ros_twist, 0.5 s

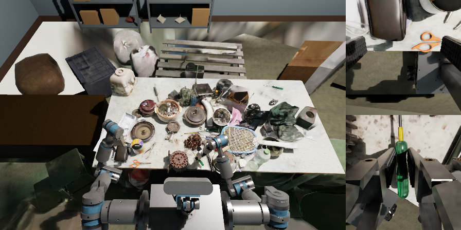R 408 -131 41, 15 10 -98, 55 -84 0, 16. L 417 395 148, 1 0 -100, -1 -100 0, 93. Camera -113 42 1372, 56 1 -83, 1 -100 -1

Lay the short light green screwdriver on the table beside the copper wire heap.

right_twist: {linear: {x: -0.001, y: 0.013, z: -0.039}, angular: {x: 0.04, y: 0.03, z: 0.05}}
right_gripper: {position: 0.000}
left_twist: {linear: {x: 0.000, y: 0.000, z: 0.000}, angular: {x: 0.00, y: 0.00, z: 0.00}}
left_gripper: {position: 0.093}
